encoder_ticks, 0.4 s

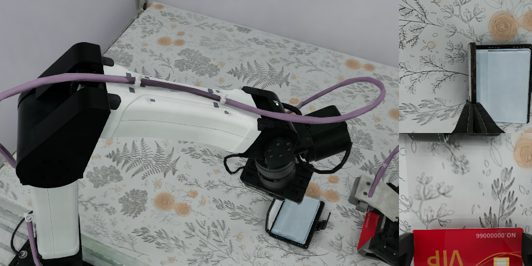R joints 17 97 56 -37 -21 -69, 288 -151 30, 6 39 -92, 100 -4 5, 85. L joints -51 103 76 -47 -11 -47, 272 23 83, 32 -9 -94, -6 -100 7, 3. Camera -119 -4 703, 56 26 -78, 42 -91 0
2244,3157,2681,1626,1813,1262,85,1464,3220,2909,1517,1919,1515,3

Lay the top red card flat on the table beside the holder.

2234,3174,2663,1615,1815,1250,81,1422,3339,3071,1341,1785,1486,0
